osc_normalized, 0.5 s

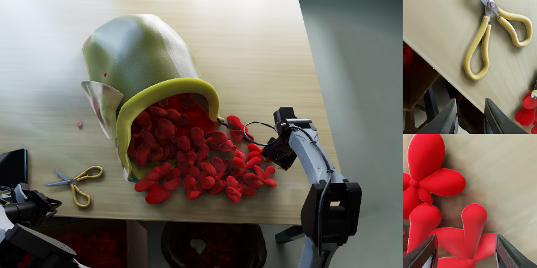R 419 -203 73, 2 0 -100, -57 -82 -1, 52. L 228 515 100, 35 -25 -90, 75 -51 43, 27. Camera 61 53 916, 48 1 -88, 3 -100 1

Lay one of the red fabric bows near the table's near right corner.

[-0.017, -0.014, -0.145, -0.002, 0.013, 0.038, -0.06, 0.000, 0.000, 0.000, 0.000, 0.000, 0.000, 0.46]
